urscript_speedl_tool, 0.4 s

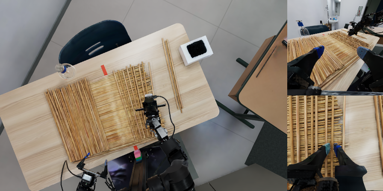R 31 1325 37, -12 77 63, 98 1 18, 8. L -238 1221 -277, 36 -3 93, 93 -3 -36, 91. Camera 1356, 0 100 4, 100 0 0

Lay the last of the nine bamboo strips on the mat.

speedl(in_tool([-0.001, 0.000, -0.003, 0.00, 0.00, 0.01]), a=5) # right
rq_move(197) # right
speedl(in_tool([0.000, 0.000, 0.000, 0.00, 0.00, 0.00]), a=5) # left
rq_move(0) # left
